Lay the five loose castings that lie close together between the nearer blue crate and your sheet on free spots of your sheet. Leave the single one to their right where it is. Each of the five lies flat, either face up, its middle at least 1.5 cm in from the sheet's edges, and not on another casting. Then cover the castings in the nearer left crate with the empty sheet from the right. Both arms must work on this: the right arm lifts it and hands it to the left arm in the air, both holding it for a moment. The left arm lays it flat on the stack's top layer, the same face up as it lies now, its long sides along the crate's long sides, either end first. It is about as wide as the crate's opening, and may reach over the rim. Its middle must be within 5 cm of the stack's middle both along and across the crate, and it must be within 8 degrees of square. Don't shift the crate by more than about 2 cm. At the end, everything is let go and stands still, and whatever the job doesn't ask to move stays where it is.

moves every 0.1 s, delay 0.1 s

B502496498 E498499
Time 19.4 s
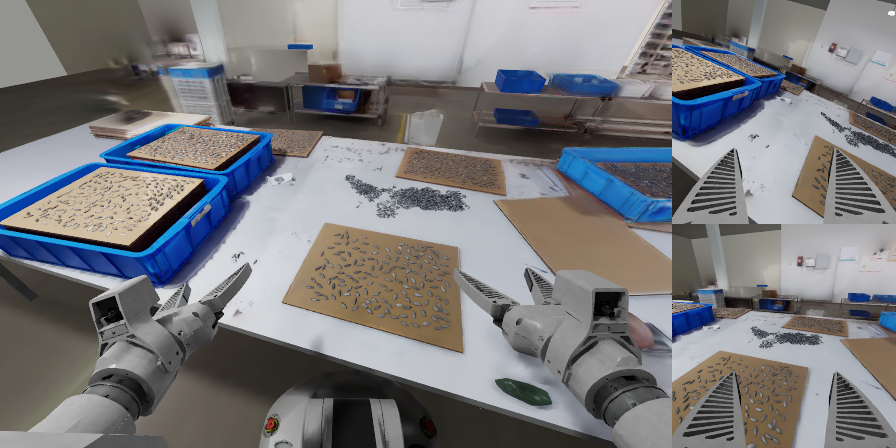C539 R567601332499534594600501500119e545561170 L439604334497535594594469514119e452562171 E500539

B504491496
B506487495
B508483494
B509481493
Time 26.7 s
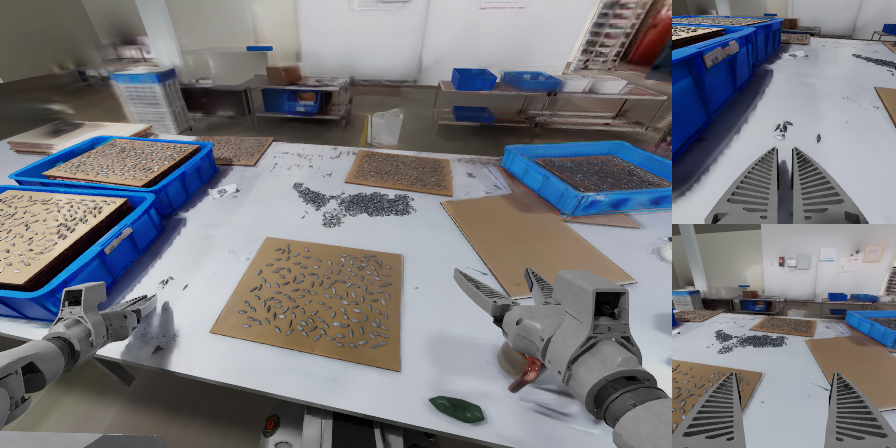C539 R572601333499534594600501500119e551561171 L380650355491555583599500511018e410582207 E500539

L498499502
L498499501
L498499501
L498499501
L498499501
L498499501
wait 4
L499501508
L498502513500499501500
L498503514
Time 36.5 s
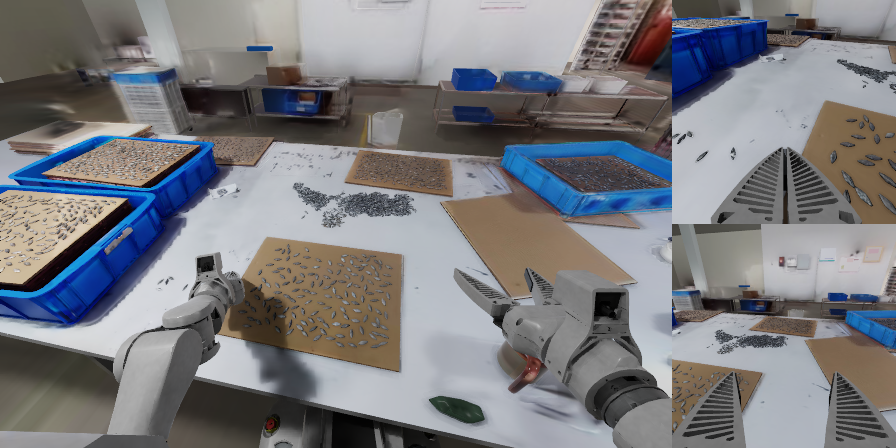C539 R572601333499534594600501500119e551561171 L429649373476555580596501528001e436600223 E500539

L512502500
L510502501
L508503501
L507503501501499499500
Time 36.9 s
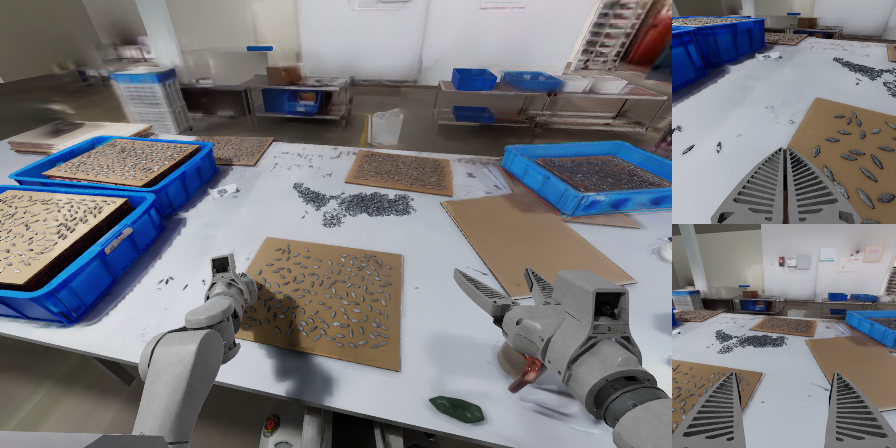C539 R572601333499534594600501500119e551561171 L434650373475555580596502529001e440601223 E500539

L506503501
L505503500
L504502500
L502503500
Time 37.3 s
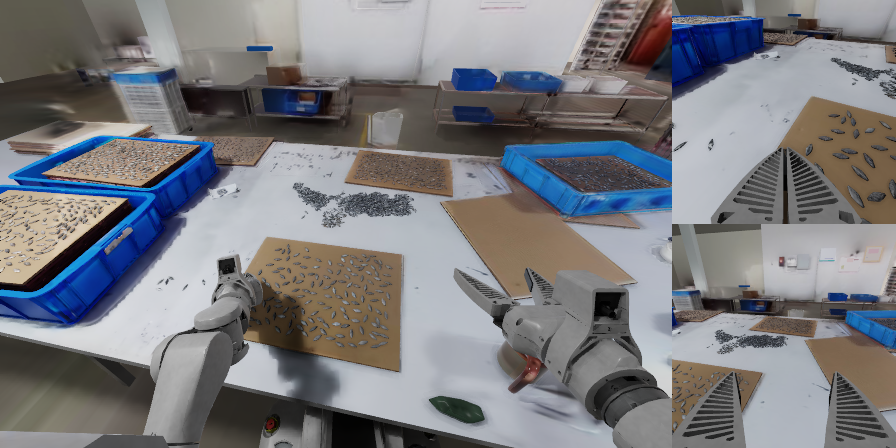C539 R572601333499534594600501500119e551561171 L437651374475555580595501530001e441601224 E500539

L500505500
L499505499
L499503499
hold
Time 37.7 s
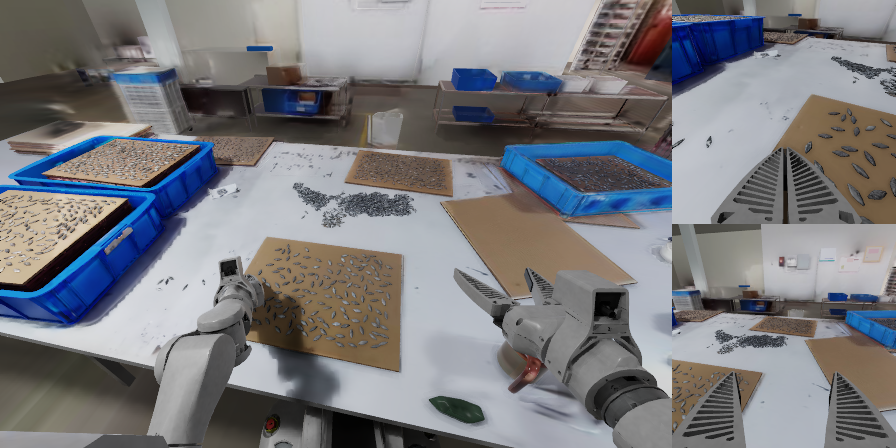C539 R572601333499534594600501500119e551561171 L437653374474555580595501530001e442601224 E500539

hold
hold
L500496500500499500517
L500491500500499500517
L490488498499497500510
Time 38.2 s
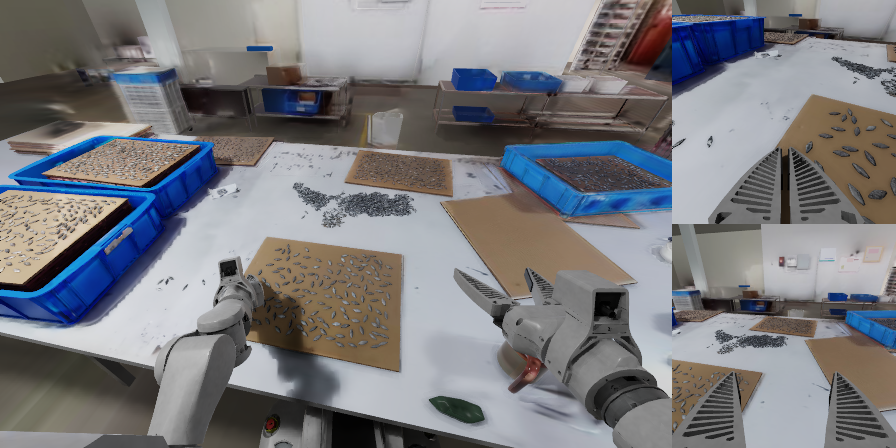C539 R572601333499534594600501500119e551561171 L437652373474554580595501530012e442601223 E500539

L480486497500495500500
L471490496500493500500
L469496495500492500500
L468500495500491499500
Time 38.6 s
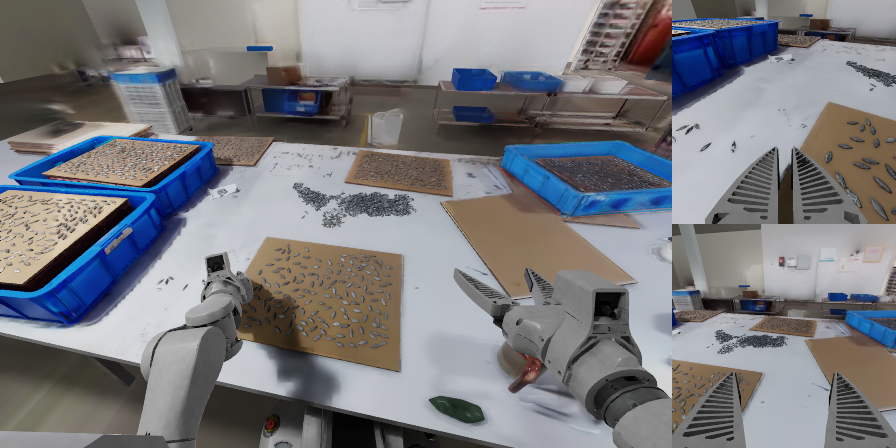C539 R572601333499534594600501500119e551561171 L428648372467555577593502538017e443601224 E500539

L470501495500492499500
L482500498500495499500
L486501499501496499500
L485503498501496499500e495500501
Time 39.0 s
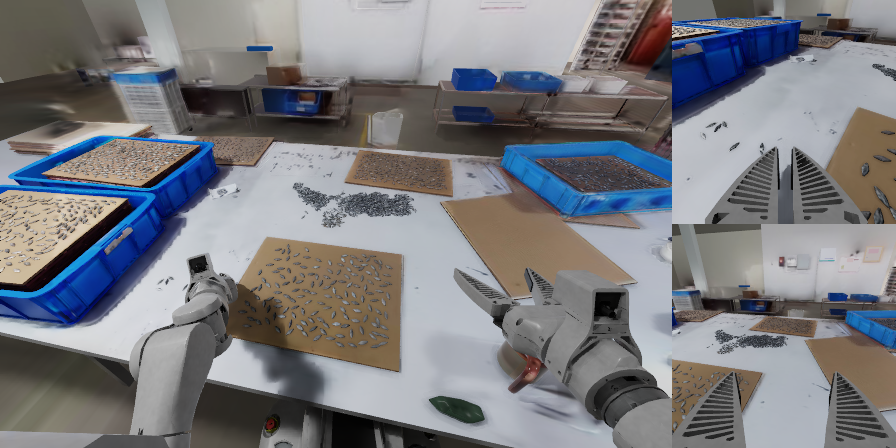C539 R572601333499534594600501500119e551561171 L417648370461555574589502546017e444602224 E500539

L485503498500496499500e494500502
L486503498500496500500
L492502499
L494502500
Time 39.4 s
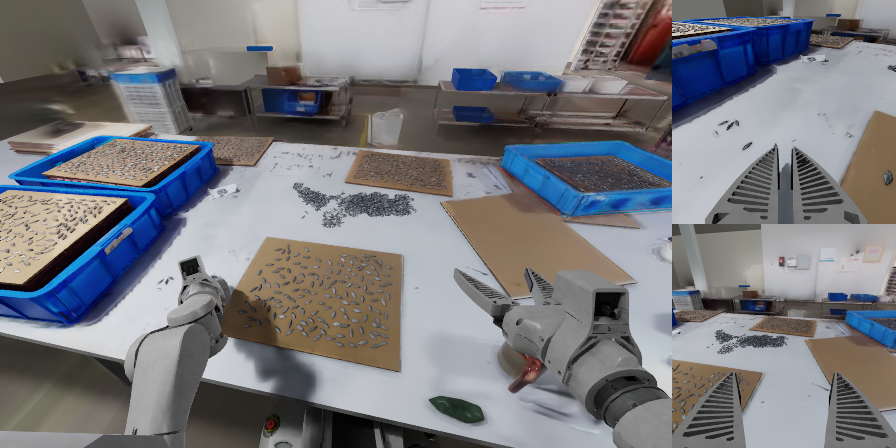C539 R572601333499534594600501500119e551561171 L412649369457554572586502550017e443602224 E500539

L494503500500498499500
L496504500
L497502501e494500502
L496502500500499500500e493499501
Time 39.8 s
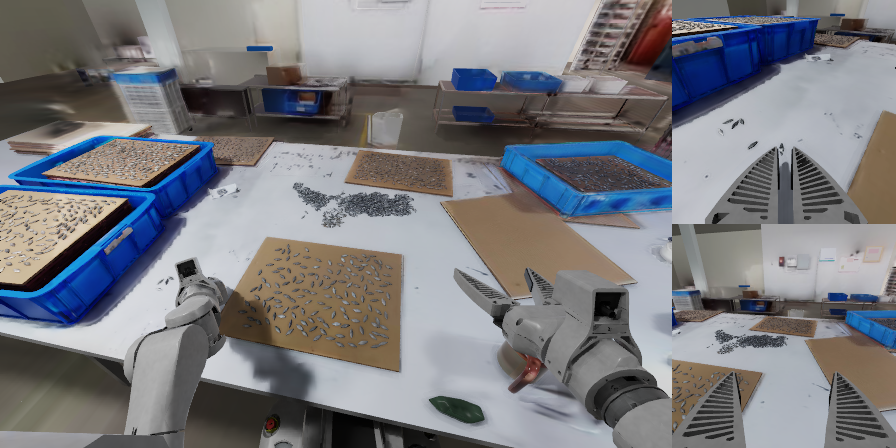C539 R572601333499534594600501500119e551561171 L410651369456555571586501552017e443602224 E500539

L494503499500498500500
L497503500
L499502501
hold
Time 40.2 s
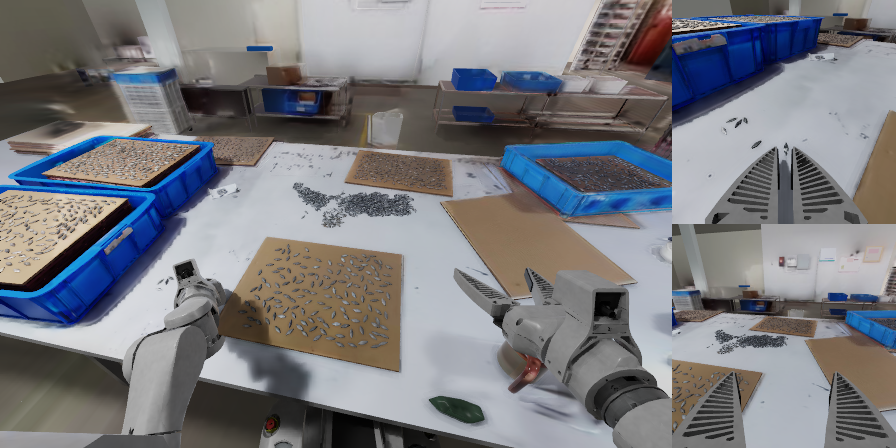C539 R572601333499534594600501500119e551561171 L408652368455555570585502553017e442602224 E500539

hold
hold
hold
hold
hold
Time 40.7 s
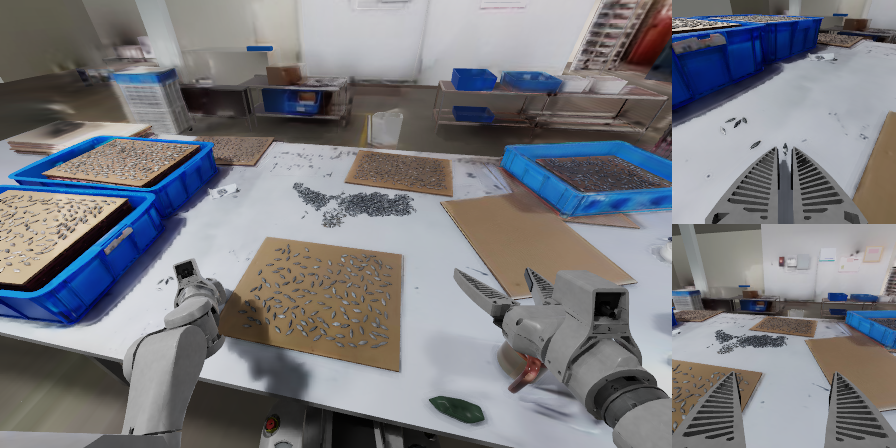C539 R572601333499534594600501500119e551561171 L408652369455555571585501553017e442602225 E500539

hold
L497502505500499500494
L495503509500499500494
L497502508
L497501507
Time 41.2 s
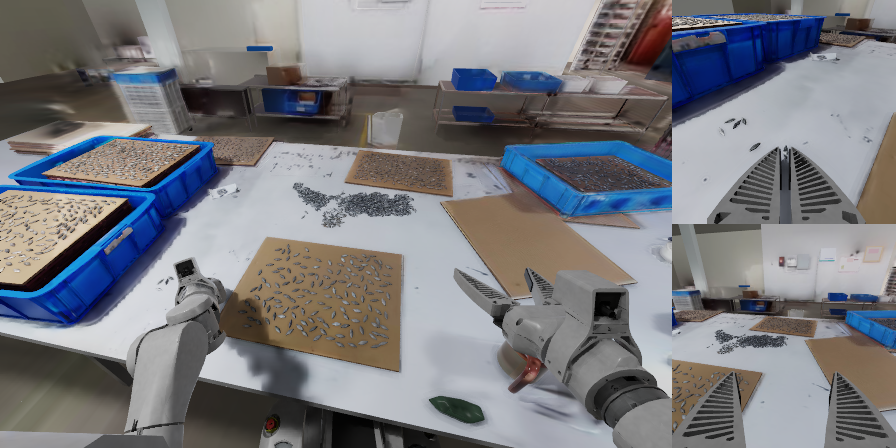C539 R572601333499534594600501500119e551561171 L407653371454555570584501554011e442602227 E500539

L497501507
L498501506
L499502505
L499503505
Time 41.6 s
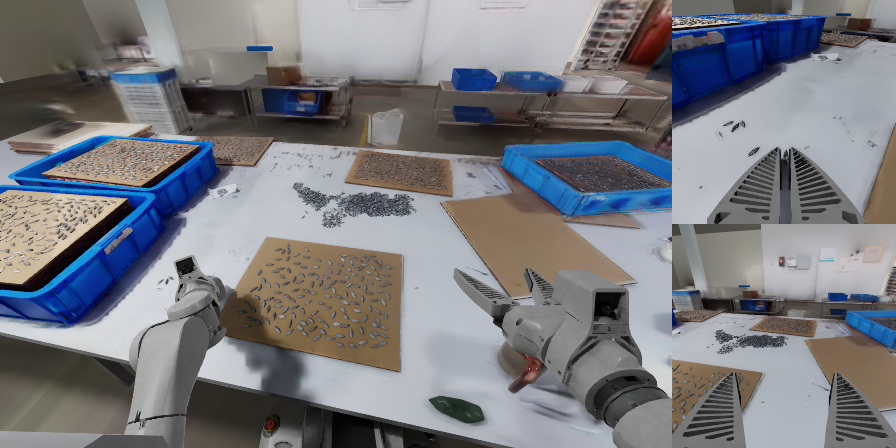C539 R572601333499534594600501500119e551561171 L406653373454555570584501554011e441602229 E500539

L500503504
L500502503
L500502503
L500503502
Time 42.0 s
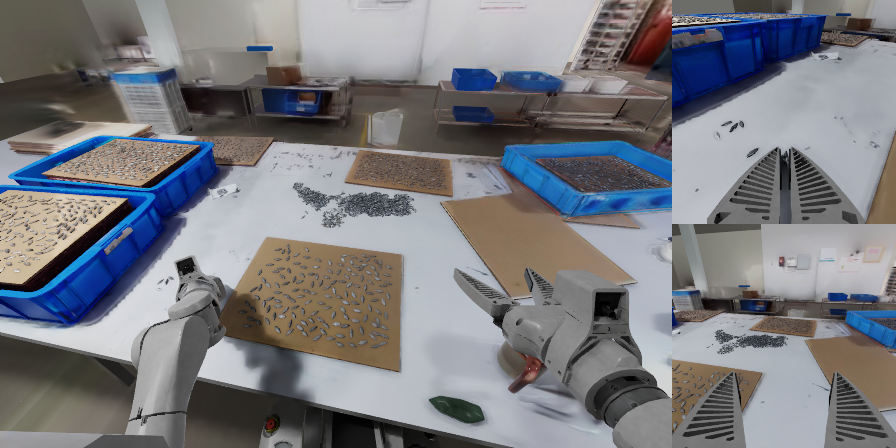C539 R572601333499534594600501500119e551561171 L405654374454555570584501554011e441602229 E500539

L501504501
L501504500
L502503500
L502503500
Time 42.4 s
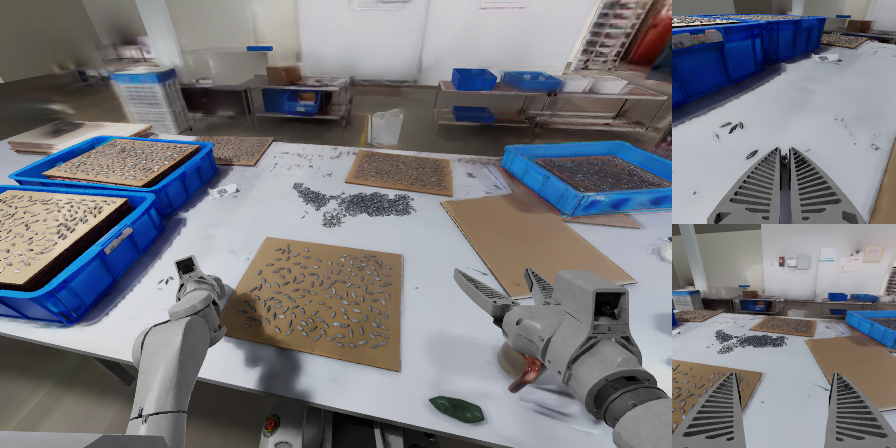C539 R572601333499534594600501500119e551561171 L405654374454554570584501555011e441602230 E500539

L502503499
L502504499
L502503499
L502503499
L502503499
L502503499
L502503499
L502503499
L502503499
L502503499
L502503499499500500495
L502503499499500500495
L502503500499500500495
L502503500
L503503500
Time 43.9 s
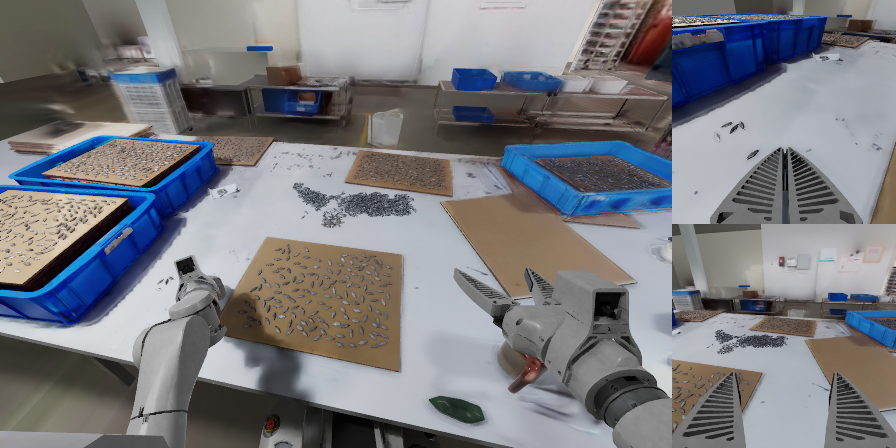C539 R572601333499534594600501500119e551561171 L405654374453554570583501555003e441603230 E500539

L503503500
L502503500499500500508
L502503500
L502503500
L502503499
L502503499
L502503499
L502503499
L502503499
L502503499
L502503500
L502503500
L502503499
L502503499
L502498500
L502493500
L508488500500501500500
L514482502501502500500
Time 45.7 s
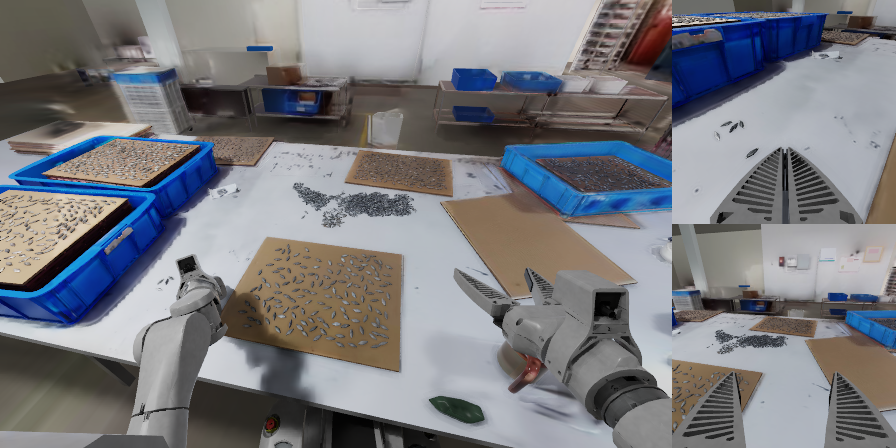C539 R572601333499534594600501500119e551561171 L406653374454555569584502554003e442603230 E500539

L522486501501503500500
L527490500501503500500
L528493499500503500500
L527494498500503501500
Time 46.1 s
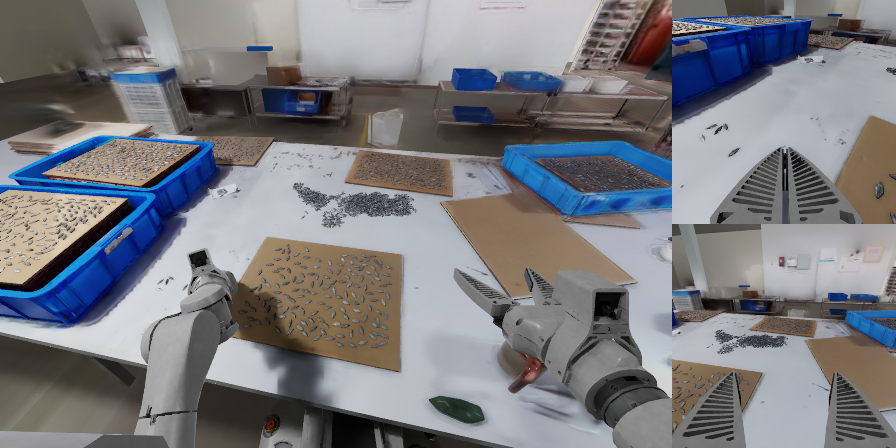C539 R572601333499534594600501500119e551561171 L416649374458555572586501550003e443603229 E500539

L527497499500503501500e499499496
L525498499501503500500e498499496
L514497501
L513498500501502500500
